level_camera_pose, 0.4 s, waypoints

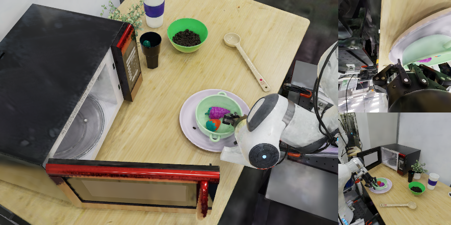R 234 930 571, 4 69 73, -97 -14 19, 27. Camera 972, 0 84 54, 100 0 0
R559733393504569573403486519027

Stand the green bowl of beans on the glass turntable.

R559727390504569572403486519036
